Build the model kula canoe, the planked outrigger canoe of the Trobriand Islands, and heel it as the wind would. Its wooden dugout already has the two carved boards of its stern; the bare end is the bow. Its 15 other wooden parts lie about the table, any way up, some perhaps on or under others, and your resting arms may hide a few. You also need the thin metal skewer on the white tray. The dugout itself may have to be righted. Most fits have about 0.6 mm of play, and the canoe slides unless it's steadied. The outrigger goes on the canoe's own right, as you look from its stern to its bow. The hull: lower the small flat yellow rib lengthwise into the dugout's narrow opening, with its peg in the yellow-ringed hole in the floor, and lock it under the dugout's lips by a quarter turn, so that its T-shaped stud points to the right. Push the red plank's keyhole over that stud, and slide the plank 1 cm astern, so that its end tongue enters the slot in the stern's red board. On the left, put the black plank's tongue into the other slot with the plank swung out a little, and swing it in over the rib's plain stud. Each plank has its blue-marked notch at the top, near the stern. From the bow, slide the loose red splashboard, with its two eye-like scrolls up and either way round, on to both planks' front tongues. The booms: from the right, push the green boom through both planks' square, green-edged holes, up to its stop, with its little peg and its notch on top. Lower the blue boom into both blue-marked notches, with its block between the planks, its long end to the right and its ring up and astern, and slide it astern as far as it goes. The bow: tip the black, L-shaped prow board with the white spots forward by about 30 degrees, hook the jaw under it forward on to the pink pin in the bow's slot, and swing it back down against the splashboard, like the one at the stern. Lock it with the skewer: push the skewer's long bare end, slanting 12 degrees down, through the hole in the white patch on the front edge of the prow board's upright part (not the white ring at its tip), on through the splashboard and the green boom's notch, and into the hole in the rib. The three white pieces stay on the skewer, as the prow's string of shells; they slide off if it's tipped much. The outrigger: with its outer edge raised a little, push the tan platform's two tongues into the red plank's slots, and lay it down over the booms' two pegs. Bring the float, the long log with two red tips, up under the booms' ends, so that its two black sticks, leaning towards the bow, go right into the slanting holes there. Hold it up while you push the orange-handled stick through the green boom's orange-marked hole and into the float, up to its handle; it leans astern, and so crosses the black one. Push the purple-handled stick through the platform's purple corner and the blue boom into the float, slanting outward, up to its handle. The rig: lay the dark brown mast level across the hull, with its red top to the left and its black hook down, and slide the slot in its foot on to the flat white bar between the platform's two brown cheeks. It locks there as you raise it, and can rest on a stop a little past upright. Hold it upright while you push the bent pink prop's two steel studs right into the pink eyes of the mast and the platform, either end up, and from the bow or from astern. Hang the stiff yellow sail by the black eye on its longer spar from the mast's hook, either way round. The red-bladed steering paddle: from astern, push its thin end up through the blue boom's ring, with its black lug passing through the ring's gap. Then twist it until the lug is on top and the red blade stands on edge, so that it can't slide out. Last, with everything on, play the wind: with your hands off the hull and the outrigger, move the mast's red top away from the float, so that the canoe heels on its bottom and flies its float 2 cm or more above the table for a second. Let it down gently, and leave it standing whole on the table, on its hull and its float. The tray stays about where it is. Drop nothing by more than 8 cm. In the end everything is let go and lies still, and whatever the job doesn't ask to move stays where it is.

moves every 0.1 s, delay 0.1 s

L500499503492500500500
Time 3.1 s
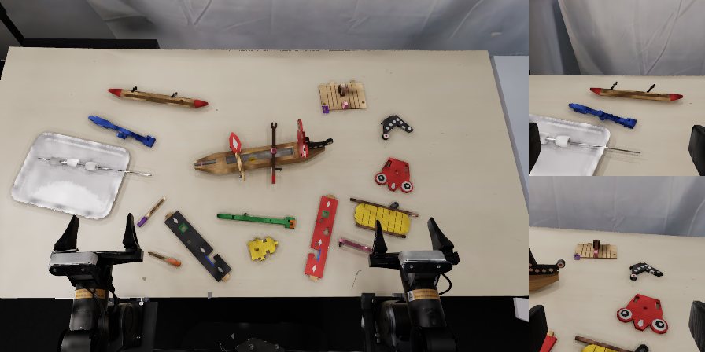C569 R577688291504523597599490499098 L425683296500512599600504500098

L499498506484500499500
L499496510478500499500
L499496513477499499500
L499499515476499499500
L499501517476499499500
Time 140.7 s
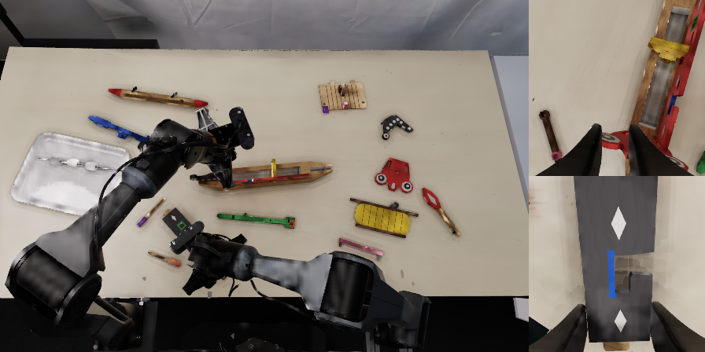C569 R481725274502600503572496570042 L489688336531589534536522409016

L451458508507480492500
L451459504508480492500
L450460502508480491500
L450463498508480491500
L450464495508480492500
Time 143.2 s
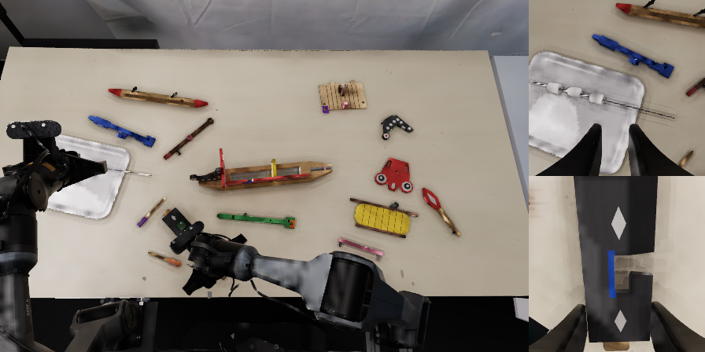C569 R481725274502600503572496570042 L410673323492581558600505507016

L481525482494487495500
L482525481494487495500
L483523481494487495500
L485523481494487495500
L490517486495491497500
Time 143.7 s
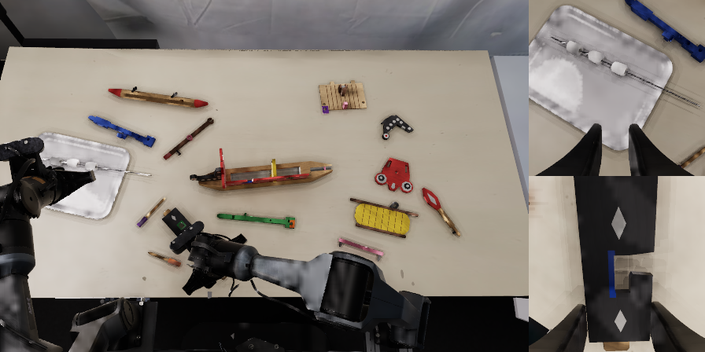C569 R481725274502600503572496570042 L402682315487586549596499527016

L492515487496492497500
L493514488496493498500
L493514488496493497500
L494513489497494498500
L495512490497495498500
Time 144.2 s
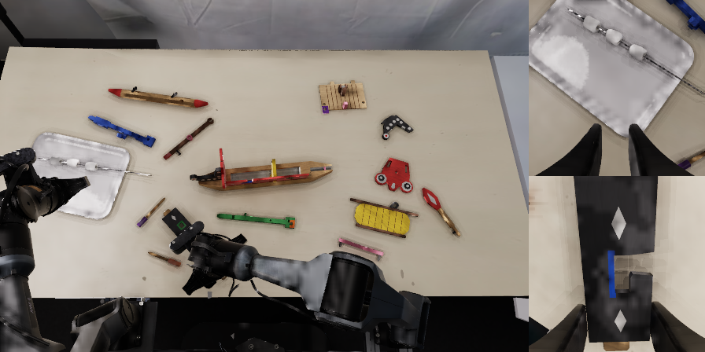C569 R481725274502600503572496570042 L398687310485589544593497537016

L496511491497496498500
L496509492498496498500
L497510492498496498500
L498510493498497498500
L499507495498498499500
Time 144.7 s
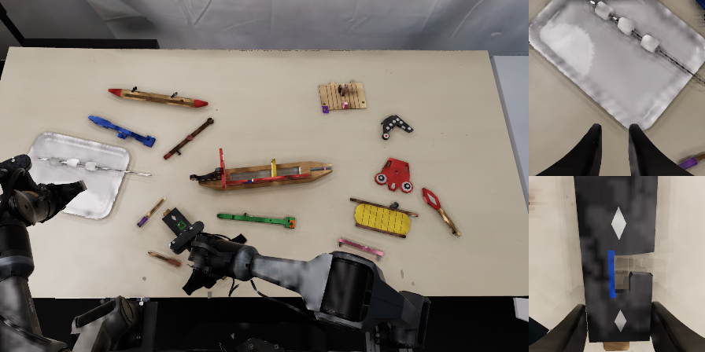C569 R481725274502600503572496570042 L396690307484590541590496543016

L500505497
L500505498
L500504498
L500504498
L501504499
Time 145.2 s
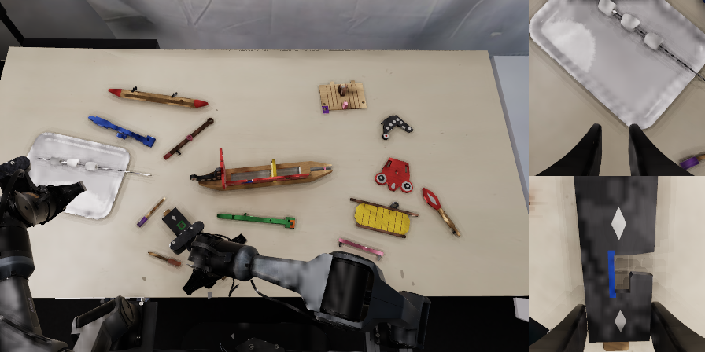C569 R481725274502600503572496570042 L396690306484590540590496544016

L500503499
hold
hold
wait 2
R492478501502500507490
R483456503504500513490
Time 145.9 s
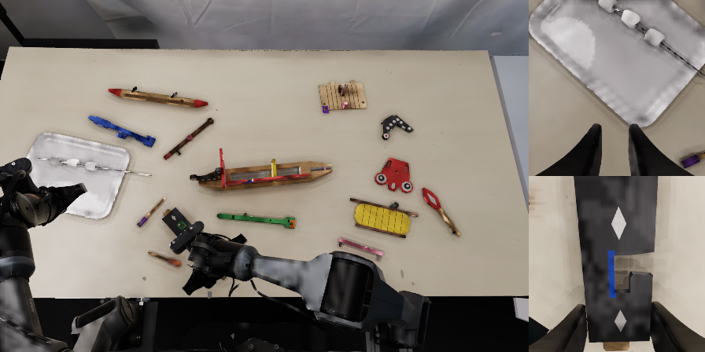C569 R481725274502600504572496570042 L396691306484591539590496544016

R486442514505502516490
R492439523506504517490
R507455531505506512490
R516471534504507507490
R522482534503507503490
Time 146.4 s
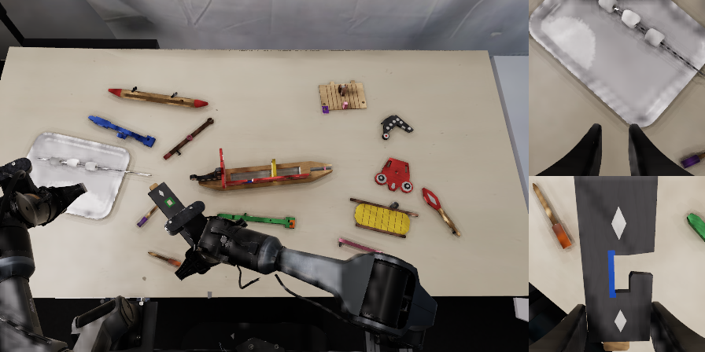C569 R478704282483598511575506566042 L396691305484591539590496544016

R517491523502505501490
R519494523502505501490
R524494525502506501490
R529493531502507501490
R521495524502505501490
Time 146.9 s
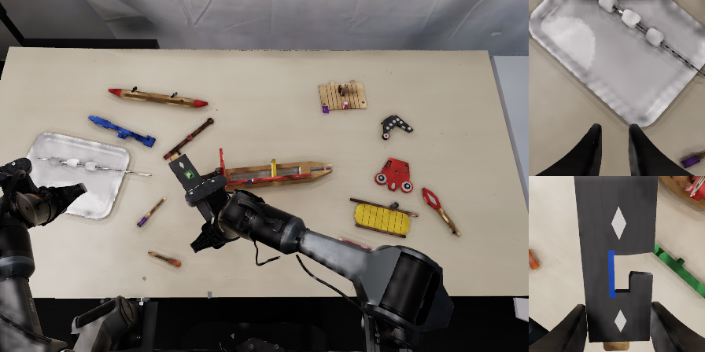C569 R487700293482597514581506558042 L396691305484591539590496544016

R521495523502505501490
R524495523502506501490
R530494527503508501490
R522495520502506501490
R523496520503506501490
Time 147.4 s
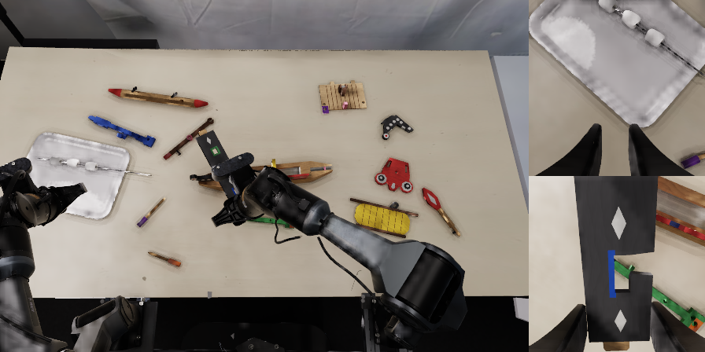C569 R498697303483597518586506550042 L396691306484591539590496544016

R528495521503506501490
R534495525503508501490
R525496519503506501490
R525496517503506501490
R529495518503506501490
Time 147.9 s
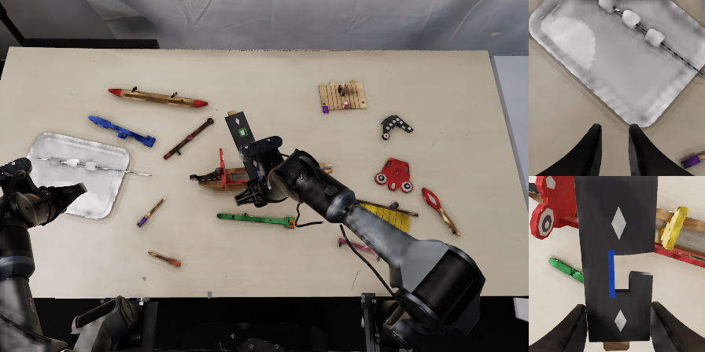C569 R509695311484596521591506541042 L396691306484591539590496544016

R536495521504508500490
R527496516503506500490
R528496513503506500490
R533496514504506500490
R539496516504508500490
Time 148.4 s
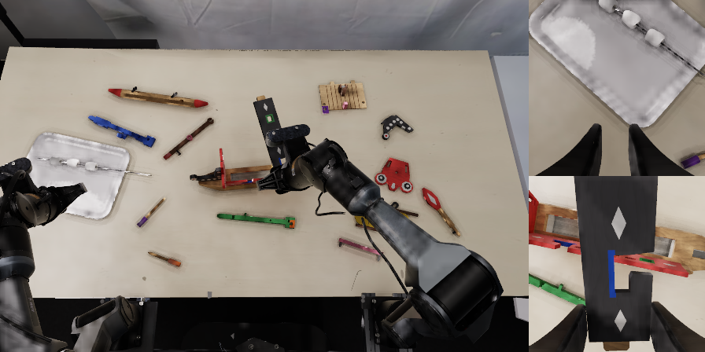C569 R521693317486596525595505531042 L396691306484591539590496544016

R529497512503506500490
R530497510503506500490
R534497510504507499490
R541497510504508499490
R530498508503506499490
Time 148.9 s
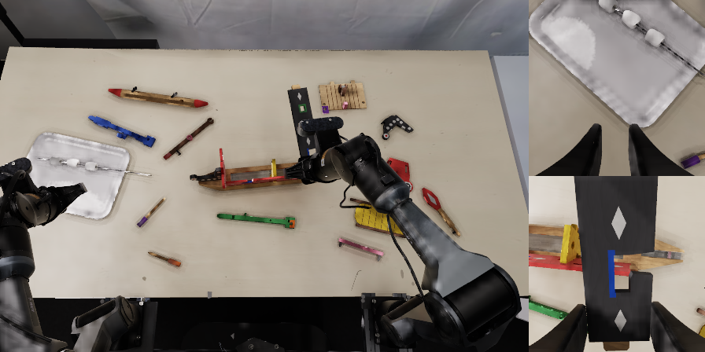C569 R535692322489595528598505520042 L396691306484591539590496544016

R531498506503506499490
R535498505504507499490
R542498505504509499490
R531498505503506499490
R531498502503506499490
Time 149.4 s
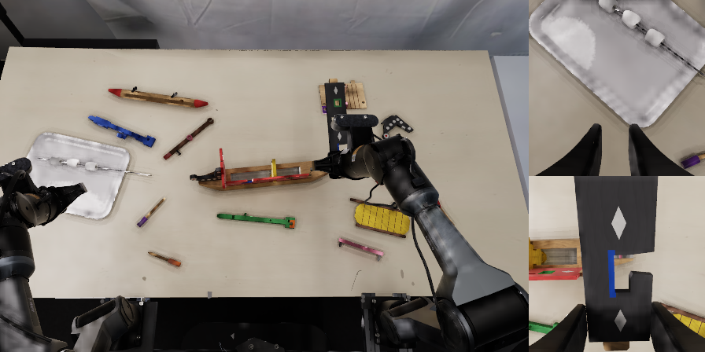C569 R550690323494595532600504509042 L396691306484591539590496544016

R536499500504507499490
R542499498504510498490
R531499499503507499490
R531499497503507498490
R535499495503508498490
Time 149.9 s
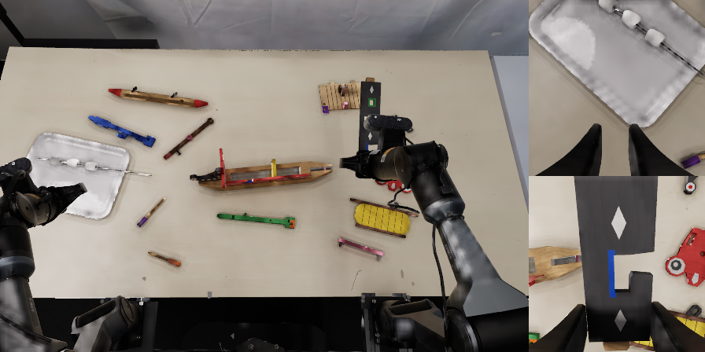C569 R564690322498594534600503497042 L396691306484591539590496544016

R541500493503510498490
R531500495503507498490
R530500493503507498490
R534501489503508497490
R540501486503510497490
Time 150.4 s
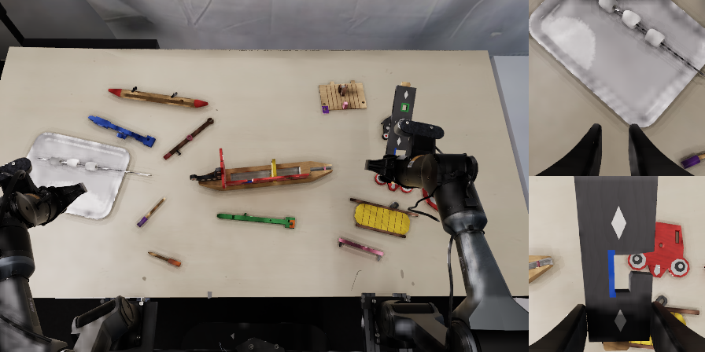C569 R577689319504593536599502484042 L396691306484591539590496544016

R530501490503507498490
R529501488502507497490
R531502485502509497490
R534502482503510497490
R527502486502508497490
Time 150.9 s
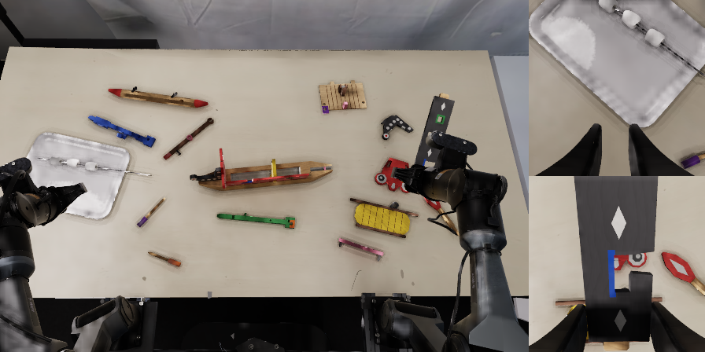C569 R591689312511592537596500471042 L396691306484591539590496544016

R523502487502507497490
R520502487502506497490
R518502487502505497490
R516502489501504498490
R513502492501504498490
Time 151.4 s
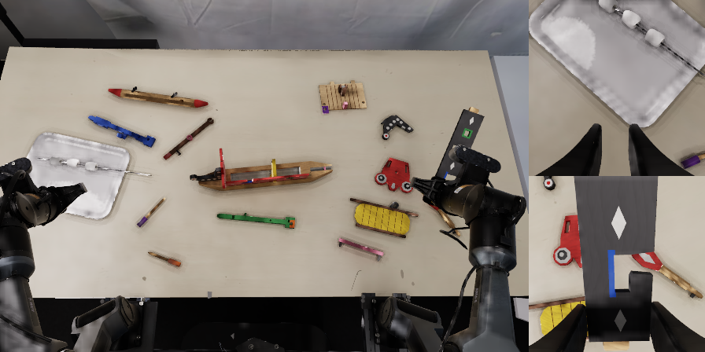C569 R599690306517592537592499461042 L396691306484591539590496544016

R511502494501503498490
R509502495501503498490
R509502495502502498490
R508501495502502498490
R508501495501502498490
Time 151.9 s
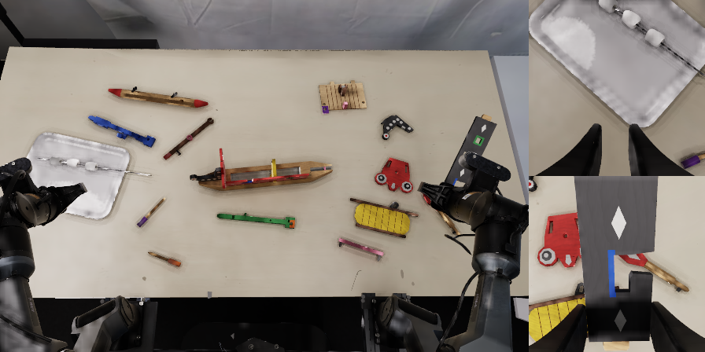C569 R603690303519591536590498456042 L396691306484591539590496544016

R506501497
R504501499
R502502500
R502502500
R502502500
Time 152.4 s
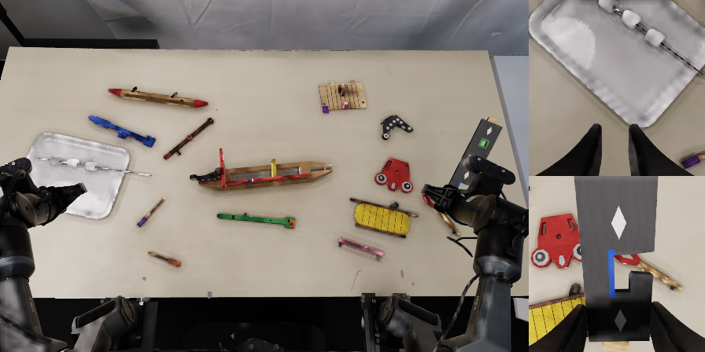C569 R604690302520591536589498455042 L396691306484591539590496544016

R501501501
hold
hold
hold
hold
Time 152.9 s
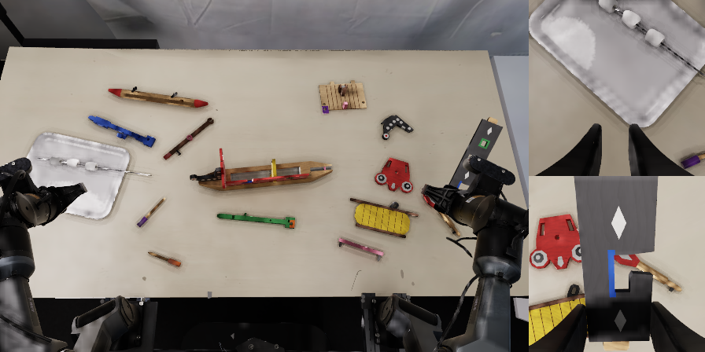C569 R605690302521591536589497455042 L396691306484591539590496544016

hold
hold
L500485501506500503500
L500469501511500505500
L500461502514500507500
L511461503515505506500
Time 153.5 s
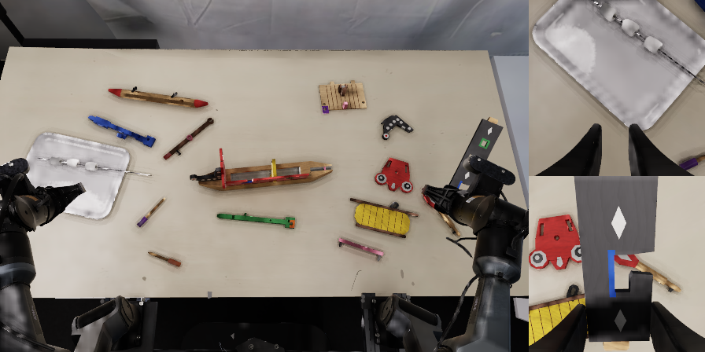C569 R605690302521591536589497455042 L396687305482588544590496544016

L522462504516509506500
L523470505513509504500
L531480505512513502500
L539487503510516500500
L536491502508515500500
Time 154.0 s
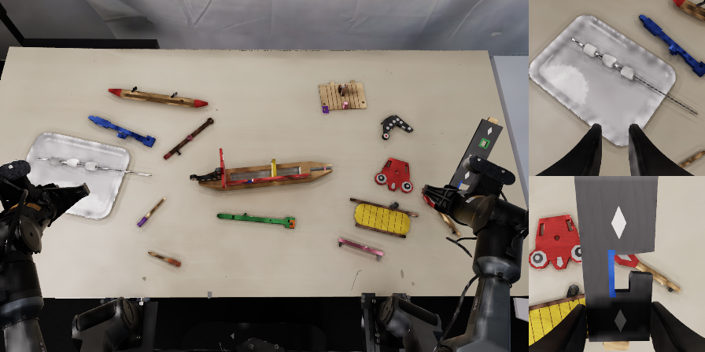C569 R605690302521591536589497455042 L404676307482578560594496533016

L539493500508516499500
L542494499508517499500
L536495498507515499500
L537496496508516498500
L541496493509518498500
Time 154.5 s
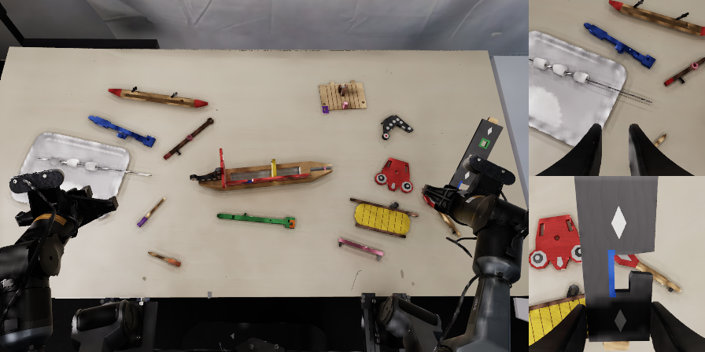C569 R605690302521591536589497455042 L419674307497572569599493511016

L536496494507515498500
L536496491507516497500
L538495488508517497500
L532497489507515497500
L533497487507516497500
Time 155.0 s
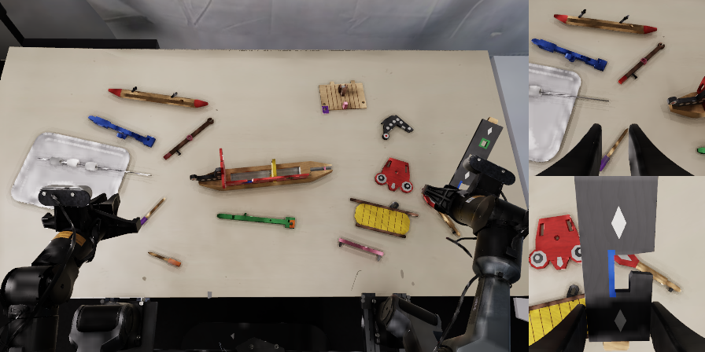C569 R605690302521591536589497455042 L434673303515565575599491487016

L536497483508518496500
L530497486507515497500
L530498483507516496500
L533498479508518495500
L526498483506514496500
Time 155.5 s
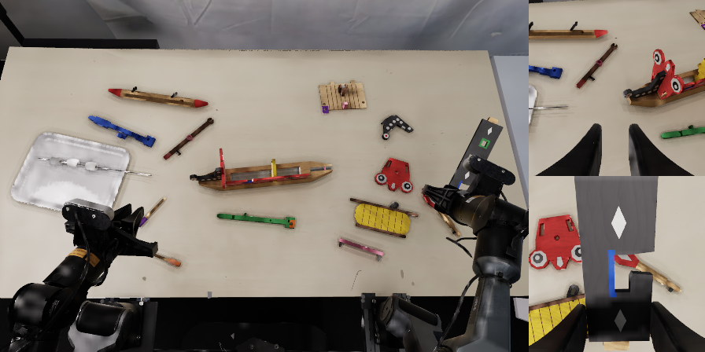C569 R605690302521591536589497455042 L447674298534558574593490465016

L526498481506516497500
L528499478507519498500
L528501477508522501500
L525503478508522504500
L519503483508521509500
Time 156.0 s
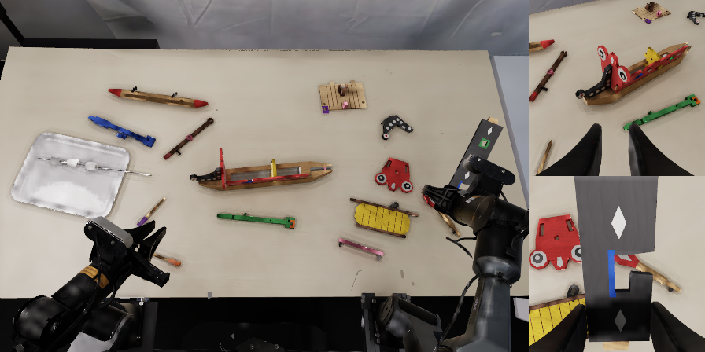C569 R605690302521591536589497455042 L458675290552552567581494442016

L516504486508520511500
R491492509504502504490 L512503491507517512500
R482484518509503507490 L508504494507514513500
R477478524511504509490 L505504497506512512500
R473474526512504512490 L504503498506511513500
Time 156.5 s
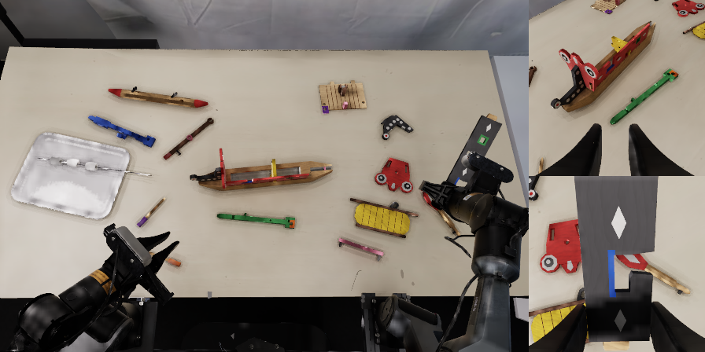C569 R602689305519590540589502454042 L464678285560556558564510424016

R471472526512504513490 L504502500506510513500
R470473524511504513490 L503501500506510513500
R468473521510504514490 L503500501506510513500
R467472519510503515490 L503500501506509512500
R467472518509502515490 L502500501505509512500
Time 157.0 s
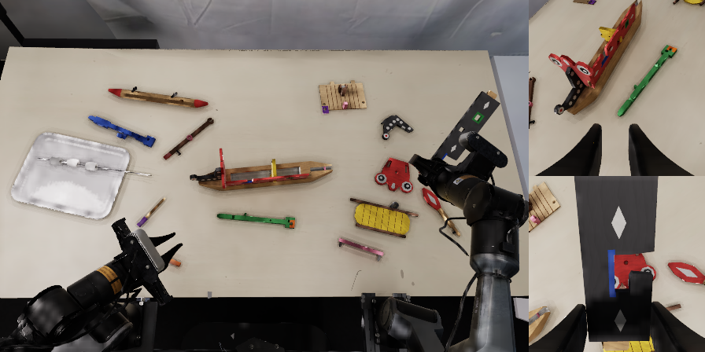C569 R590679315508585553584524450042 L466680285558562553548527417016

R465472516508502515490 L502501501505509512500
R464472514507501516490 L502501501505509512500
R466474511506501515490 L502500501506509512500
R475480507505500511490 L501499500504507509500
R479483505504500510490 L500498501503506507500
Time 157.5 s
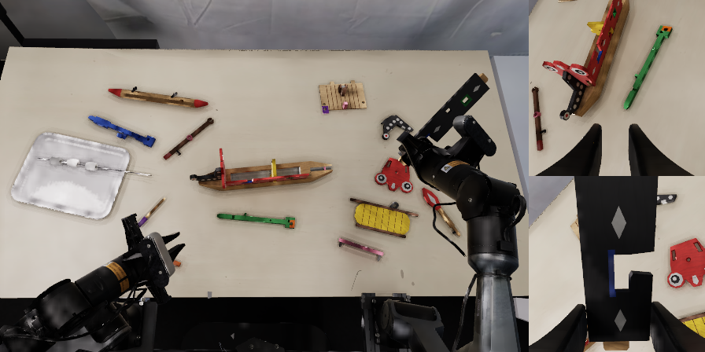C569 R577669321493578562576544452042 L468681285554567551532540414016

R481484504503500509490 L501498501503505506500
R482484504503500508490 L502499500503505505500
R484485503502499507490 L503498499501504504500
R486487502502499506490 L501498500501503503500
R488489501502499505490 L501498500501503503500
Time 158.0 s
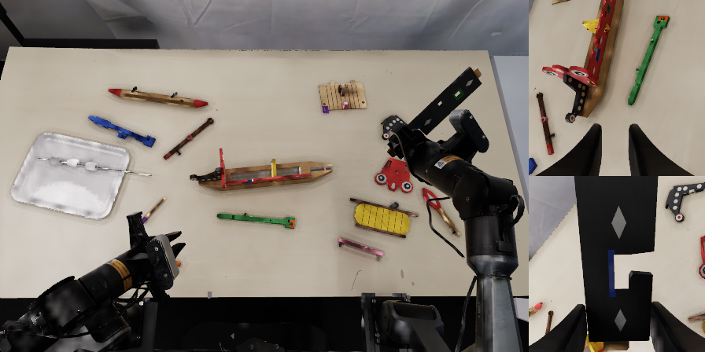C569 R571664323486575565570554453042 L468682285551569550523545414016

R489491501501499505490 L501498499502503503500
R490491502501499504490 L501497499501502502500
R490490502502499504490 L501497499500502502500
R491491501501499504490 L500498500500502503500
R493493501501499503490 L500498500
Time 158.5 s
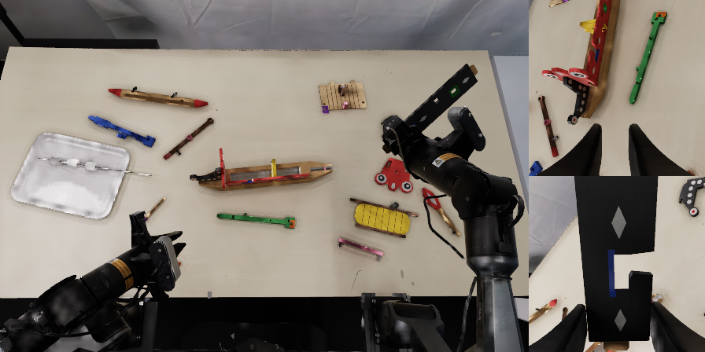C569 R568661323483573566568558454042 L469682285551570550518548414016

R495494501 L501498499
R496496500 L501497499
R497496500 L501497498
R497497500 L501497498
R498497500 L500498498
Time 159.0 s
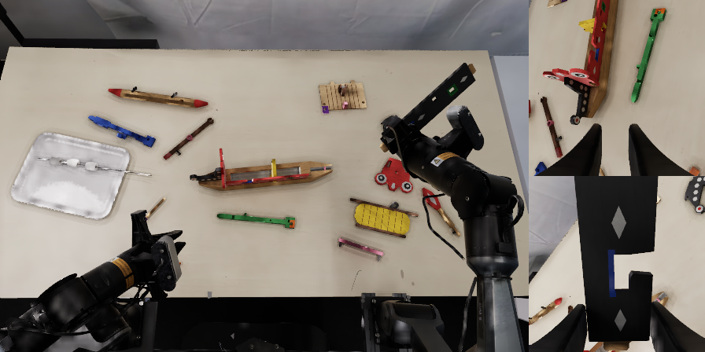C569 R566660324481572567567559455042 L468682286550571550516549414016

R498499500
hold
hold
hold
R488491500501499505490 L502501501502503503500
R476481501502499511490 L503501502504507507500
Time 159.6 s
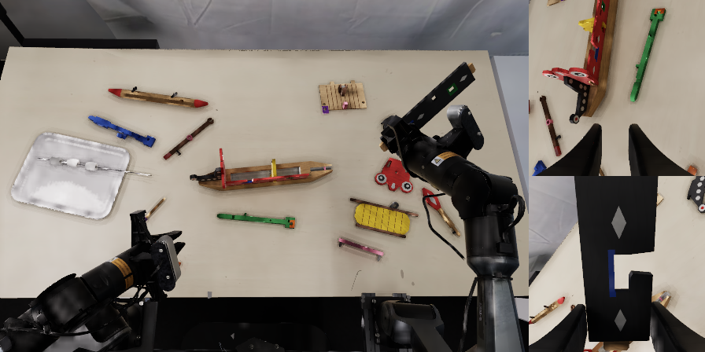C569 R566659324480572567566560455042 L469682285550571549516549414016

R469475501503499515490 L503502503506509510500
R465474500502499517490 L503502504508511513500
R464475498500499518490 L502502504509512514500
R467477498499499517490 L501502505509511513500
R465481497497498517490 L502502506510512514500
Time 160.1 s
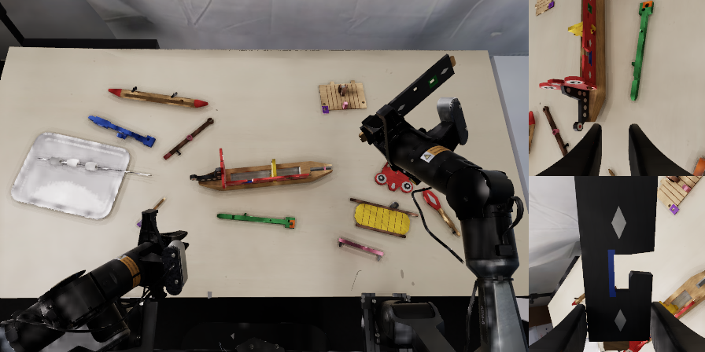C569 R552649324465564568554574459042 L471683285547574548499554416016

R462484497495497518490 L503502506510513515500
R469490499494498515490 L503501505508511512500
R466496499491498516490 L503500505509512513500
R462499499488497517490 L504501506511514515500
R472501501490498513490 L503501505509511512500
